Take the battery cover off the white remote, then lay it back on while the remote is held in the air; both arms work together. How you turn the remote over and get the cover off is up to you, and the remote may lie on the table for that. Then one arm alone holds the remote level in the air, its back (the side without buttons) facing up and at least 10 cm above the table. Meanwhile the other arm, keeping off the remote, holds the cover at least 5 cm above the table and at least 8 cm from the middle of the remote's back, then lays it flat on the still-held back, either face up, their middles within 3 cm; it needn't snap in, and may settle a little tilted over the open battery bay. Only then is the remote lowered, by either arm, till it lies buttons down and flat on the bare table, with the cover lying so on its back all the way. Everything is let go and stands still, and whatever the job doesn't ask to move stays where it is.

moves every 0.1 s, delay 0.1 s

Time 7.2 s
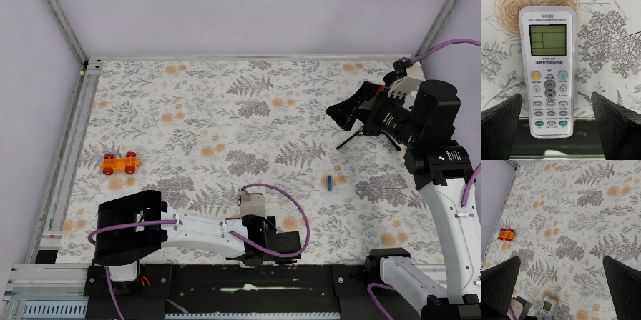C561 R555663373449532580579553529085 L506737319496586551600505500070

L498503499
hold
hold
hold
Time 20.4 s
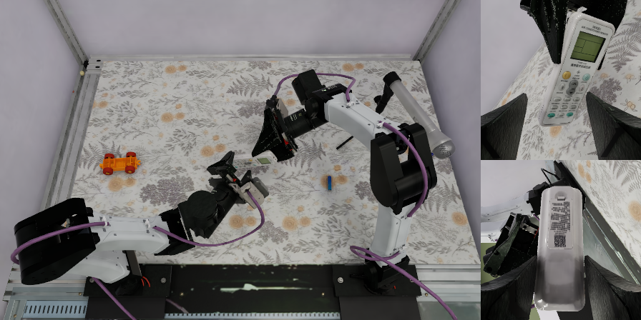C561 R511700363413542474542591504046 L502698360552505585566561456056

R507529518531493502490 L494524515476487490500
R507529518531493501490 L494525515476487490494
R506528519532493502490 L493527514475487491500
R507528519532493502490 L493528513475487491494
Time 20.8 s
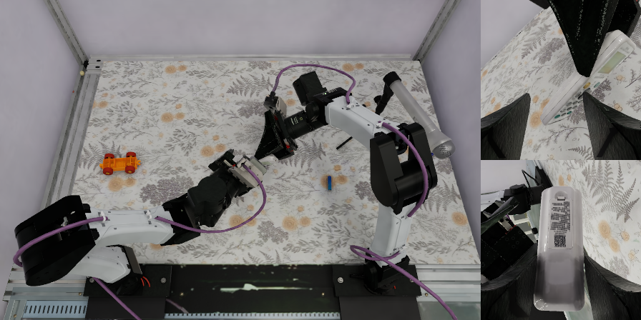C561 R512706365413544479537588530046 L501702365545517588576544453050

R507528518532493502490 L493526513475488491500
R507527517532493501490 L493523514476487490493
R506525516532493501490 L494521515477487489500
R504521516532492502490 L495522512477487489494
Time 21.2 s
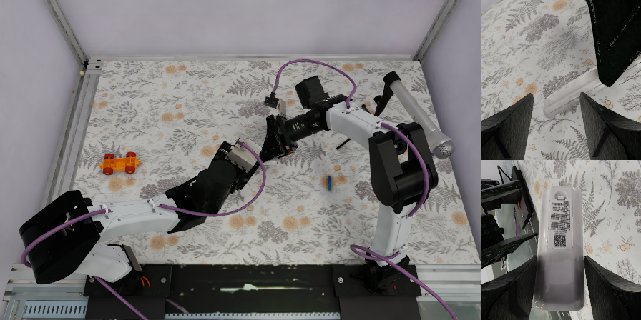C561 R513714367413546483532580550046 L500705370538528588585528455044

R504519519534493502490 L497525509476488490500
R503517521535493503490 L497526508476489490494
R504516521535493503490 L497525508476489490500
R503513522536493503490 L496525508476489490494
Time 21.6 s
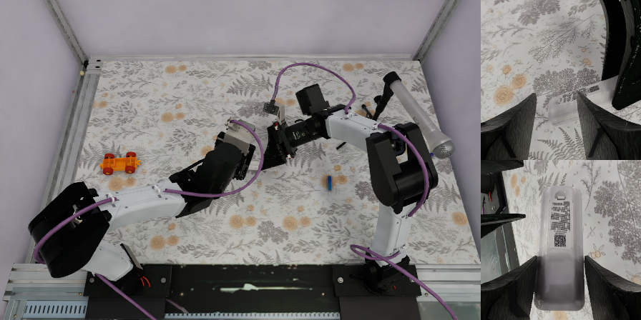C561 R514722369412546488524565572046 L500710375532543584592507461037

R503511523537493504490 L497524507475488490500
R503511524537494504490 L498523506475488490494
R503510524537494504490 L498523506476488490500
R503508526538494504490 L497524505476488491494
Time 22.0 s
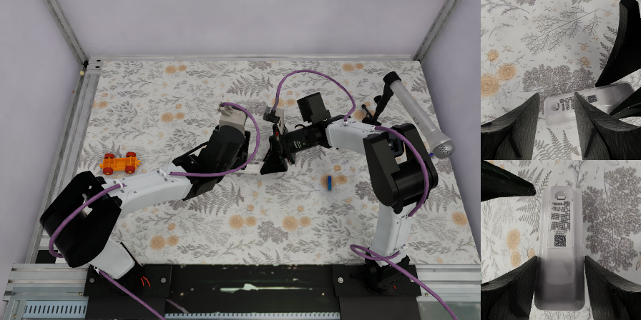C561 R515729370411545492517548586046 L501713379530554579595491470032

R503507527538494504490 L496524504476488491500
R503508527537494504490 L497524504476488491494
R503509526536495504490 L497522504477489491500
R502512523530496503490 L498524501481491493500
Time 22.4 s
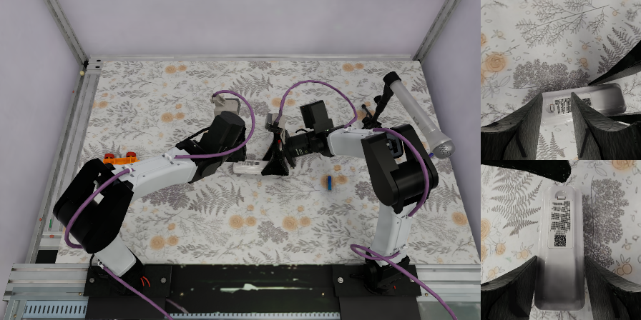C561 R516733374409542498507520598046 L500719384528566569596475485025

R502515520523497502490 L497524497485493495500
R501515518518499501490 L498522494488495497500
R502514515513500500490 L498519494492496499500
R503511513509501500490 L497517496494497500500
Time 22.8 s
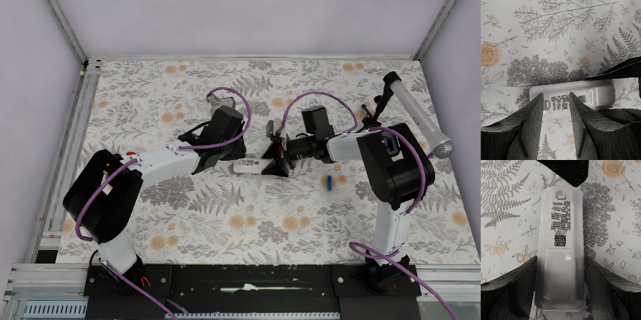C561 R516737376408540500504508600046 L501723384529571565595470490025

R502510513507501499490 L496517497496497501500
R503511512506502499490 L495517497497498501500
R503512511505502499490 L495517497497498502500
R503511510505502499490 L494518496497498502500
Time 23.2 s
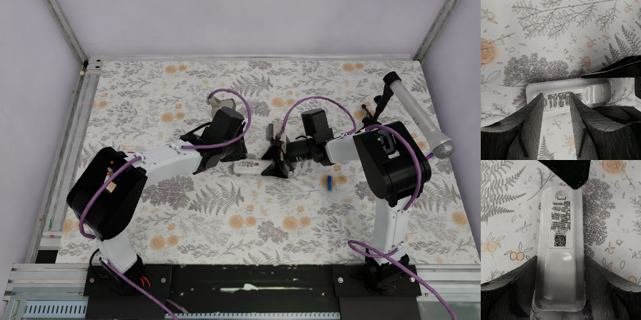C561 R515739377408539501503505600046 L502724384530571564595469491025

R503510509504502499490 L493518495497498503500
R504509508503502498490 L492516494497498503500
R505509507502502498490 L491515494497497503500
R505509506502503498490 L491515493496497503500
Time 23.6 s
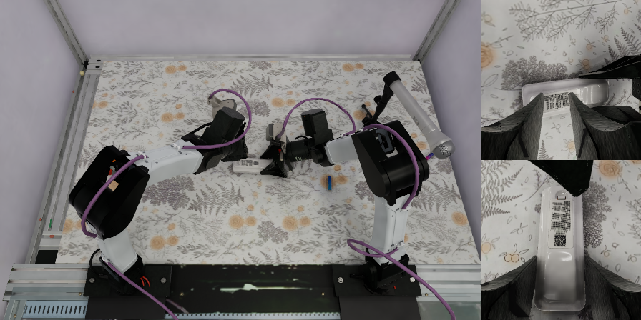C561 R515739378408538501503503600046 L502725385530570564594468490025

R505509506502503498490 L491515493496498503500
R505509506501503497490 L492514493496498503500
R505509505500503497490 L494510495497498502500
R505509504500503497490 L496505497
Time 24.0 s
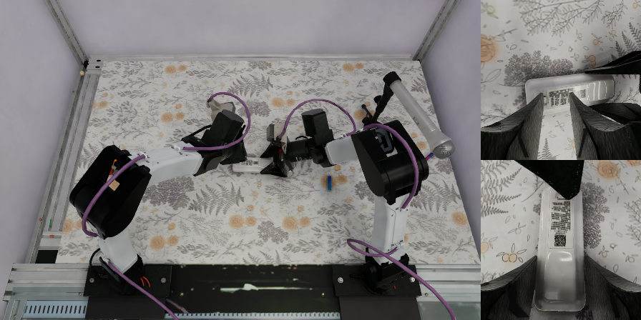C561 R515740378407537502502501600046 L501728383529573563595469492025

R504508504499503497490 L497502499
R504508503499503497490 L497501499
R504508502499503496490 L497501500
R504508502499503496490 L498500500
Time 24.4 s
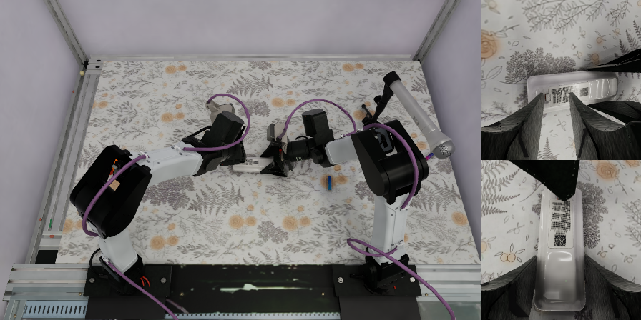C561 R515740378407537502502501600046 L500729383528573562595469493025

R504508502499503496490
R504508502499503497490
R504507502499503497490
R504507502499502497490
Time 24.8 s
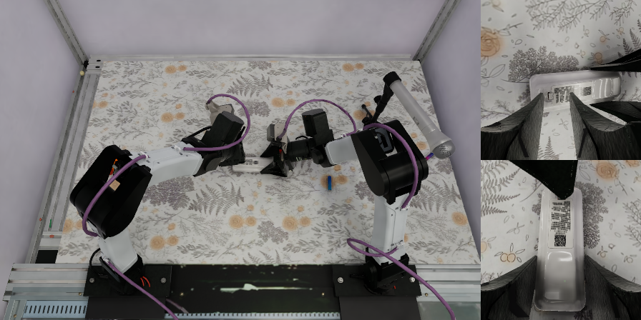C561 R515740378407537502502501600046 L500729383527574562595470494025

R504507502499502497490
R504507502499502497490 L501498501
R504507502499502497490 L501498501
R504507502499502497490
R504507502499502497490
R504505502499502497490 L502500498
R504503502499502497490 L504501496
R504503502499503497490 L504501496
R504504502499503497490 L503504496
R504504502499503497490 L502506496
R504504502499502497490 L502509496
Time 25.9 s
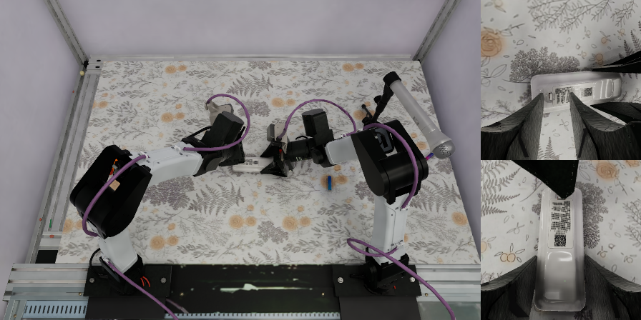C561 R515740378407537502502500600046 L499730382526574562595471495025

R504504502499502497490 L503510496
R504503502499502497490 L504508498
R504504502499502497490 L505505498
R504504502499502497490 L505503499
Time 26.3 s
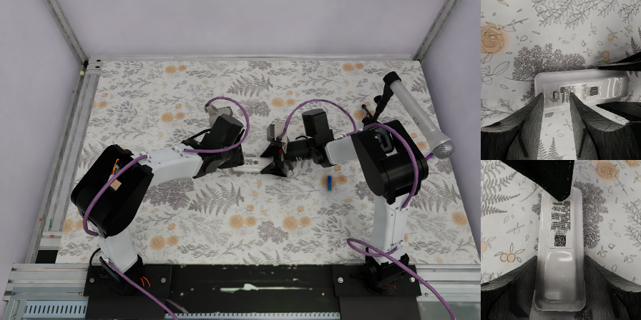C561 R515740378407537502502500600046 L499732382526574562596471495025

R504503502499503497490 L505502499
R504504502499503497490 L505502498
R504504502499502497490 L505502498
R504503502499502497490 L504502498
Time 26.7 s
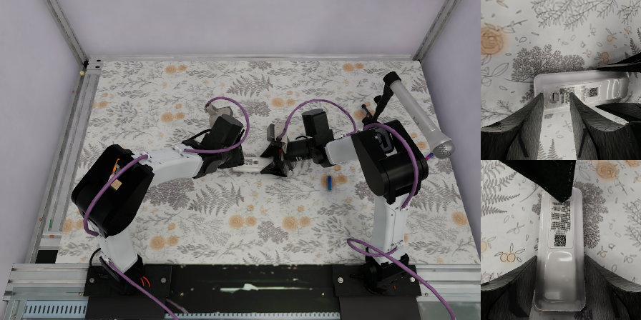C561 R515740378407537502502500600046 L499732382526574562595470495025

R504504502499502497490 L503502498
R504504502499502497490 L502502498
R504504502499502497490 L502502498
R504504502499502497490 L501502498
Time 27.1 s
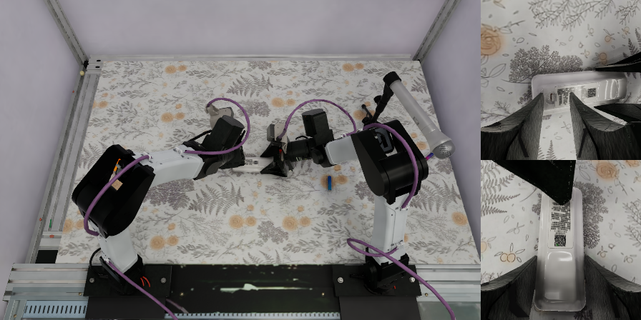C561 R515740378407537502502500600046 L500732382526573563595470495025

R504504502499503497490 L501502498
R504503502499502497490 L501502498
R504503502499502497490 L501502498
R504504502499502497490 L501502498
R504504502499503497490 L501502498
R504503502499502497490 L500502498
R504503502499502497490 L500502498
R504504502499502497490 L502504497
R504503502499502497490 L503506496
R504503502499502497490 L506506496
R504503502499502497490 L509506496
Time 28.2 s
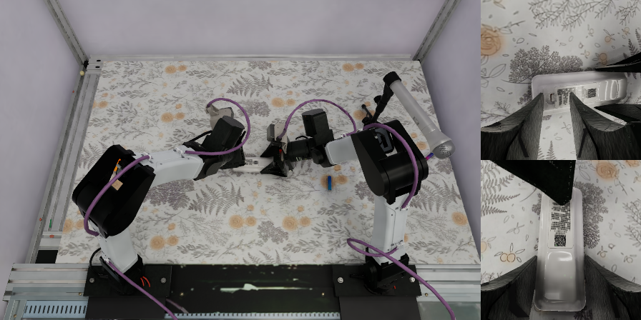C561 R515740378407537502502501600046 L500732382525572564596471495025

R504504502499502497490 L510505496
R504504502499502497490 L513504496
R504504502499502497490 L515504496498502498500
R504504501499502497490 L517504496498502498500
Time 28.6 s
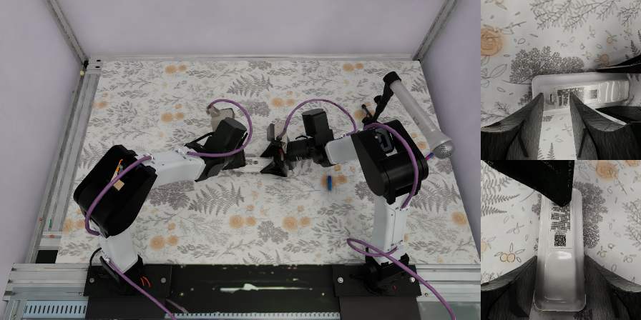C561 R515740379407537502503501600046 L500732382523572566596473495025

R504504502499502497490 L517504496497502497500
R504504501499502497490 L517503496497503497500
R503504501499502497490 L516504495496503497500
R503504501499502497490 L500500500500500500500
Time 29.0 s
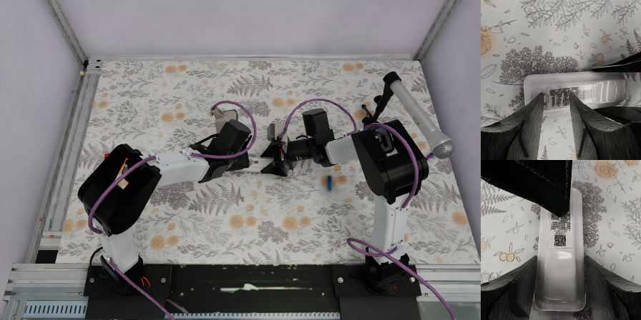C561 R515740379407537502503501600046 L502733382524572566596472495025

R503504501499502497490
R503504501499502497490
R503504501499502497490
R503504501499502497490 L505501500498501499500
R503504501499502497490 L510502499496502498500
R503504501499502497490 L510502499496502498500
R503504501499502497490 L510499500497502498500
R503504500499502497490 L511497499497502498500
R503504500499502497490 L511495499497502498500
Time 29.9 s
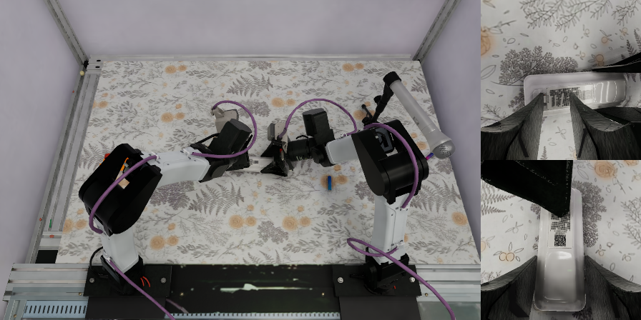C561 R515740379407537502503501600046 L503733382524572565596473495025

R503504500499502497490 L512493499497502498500
R503504500499502497490 L511491500497502497500
R503504500499502497490 L511489500498502497500
R503504500499502497490 L511486500498502497500
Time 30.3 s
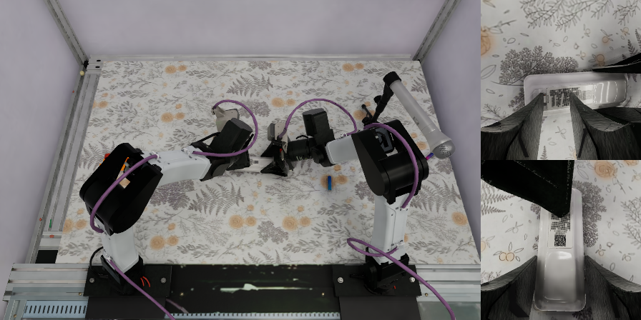C561 R515740379407537502503501600046 L503733382523573564596474495025

R502504500499502497490 L510483500498502497500
R503504500499502497490 L510484500498502496500
R503504500499502497490 L510484500499502496500
R502504500499502497490 L511484501500502496500
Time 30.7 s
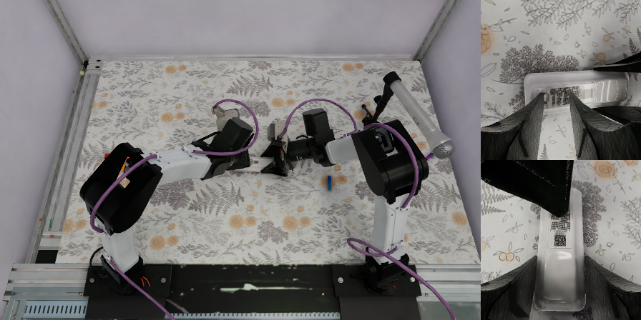C561 R515740379407537502503501600046 L503733382523574563597474496025

R503504500499502497490 L510484501500502496500
R503504500499502497490 L510484501500502496500
R503504500499502497490 L510484501500502496500
R502504500499502497490 L510484501500502496500
R502504500499502497490 L510485502501502496500
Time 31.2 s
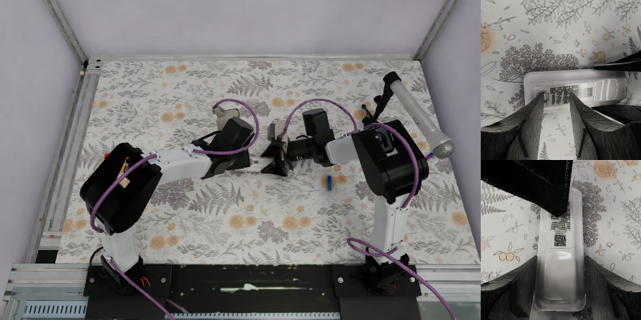C561 R515740379407537502503501600046 L503733382522575562597475496025

R503504500499502497490 L510486502501502495500
R502503500499502497490 L509487503502501495500
R502503500498502497490 L508488503502501495500
R502503500498502497490 L508488503502501495500
